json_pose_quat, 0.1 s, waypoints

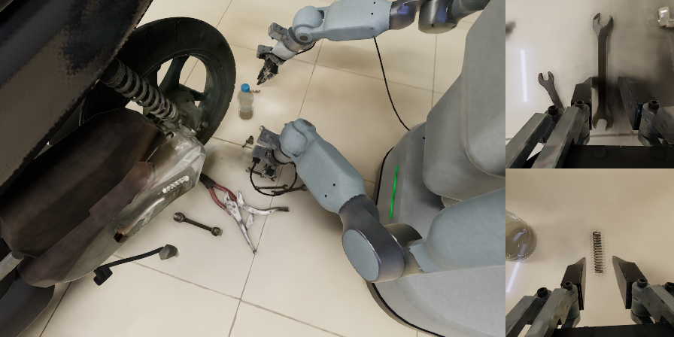R 539 -400 71, 48 14 -87, 26 -96 0, 28. L 408 -46 12, 30 -3 -95, -4 -100 1, 26. Camera 297 408 956, 14 -43 -89, -95 -31 0
{"right": {"position": [0.539, -0.400, 0.071], "rotation": [0.037, -0.957, -0.127, -0.257], "gripper": 0.028}, "left": {"position": [0.408, -0.046, 0.012], "rotation": [0.010, 0.988, -0.018, 0.151], "gripper": 0.026}}

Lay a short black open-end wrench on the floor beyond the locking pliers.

{"right": {"position": [0.539, -0.399, 0.071], "rotation": [0.035, -0.958, -0.128, -0.254], "gripper": 0.029}, "left": {"position": [0.409, -0.043, 0.010], "rotation": [0.004, 0.988, -0.020, 0.156], "gripper": 0.000}}
